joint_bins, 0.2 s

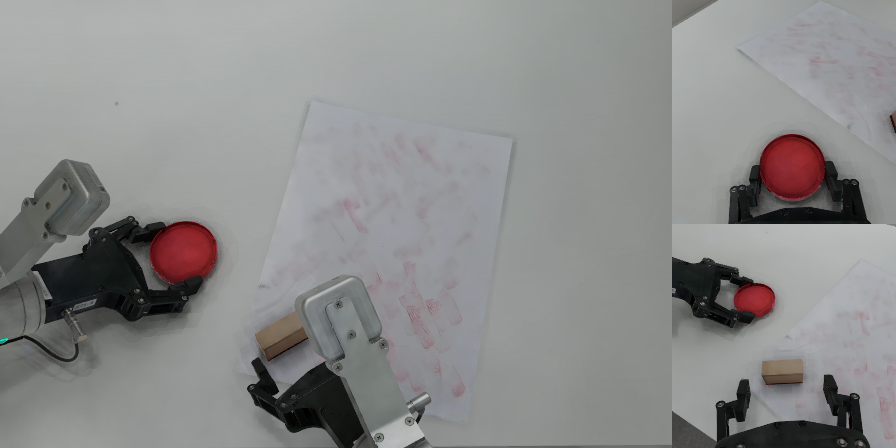R joints 31 18 -58 -101 57 38 -38, 486 87 60, 70 44 -56, 53 -85 1, 69. L joints -45 40 51 -54 -35 8 -49, 588 220 14, 50 -68 -54, -81 -59 0, 61. Camera 271 59 722, 45 1 -89, 1 -100 0

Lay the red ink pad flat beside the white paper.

129 130 128 128 128 128 130 255 128 128 128 128 128 127 128 74
